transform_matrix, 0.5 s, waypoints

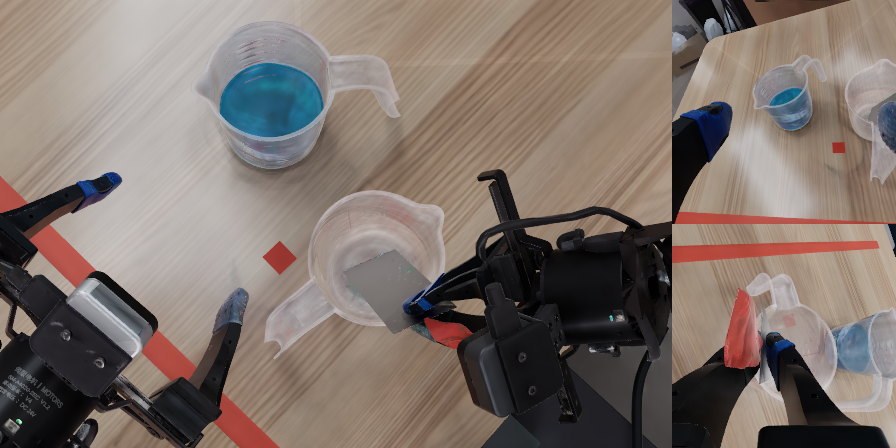R 182 -130 122, 60 57 -57, 80 -34 50, 2. L 305 -52 203, 14 -95 -29, -96 -5 -28, 90. Camera 136 -9 816, 17 -18 -97, -72 -69 0
right matrix: -0.086 0.797 0.598 0.182 0.748 -0.344 0.567 -0.130 0.657 0.497 -0.566 0.122; gripper: 0.002
left matrix: -0.252 -0.958 0.139 0.305 -0.320 -0.053 -0.946 -0.052 0.913 -0.282 -0.293 0.203; gripper: 0.090

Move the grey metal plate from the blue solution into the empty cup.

right matrix: -0.091 0.796 0.598 0.164 0.744 -0.344 0.572 -0.148 0.662 0.497 -0.561 0.142; gripper: 0.062
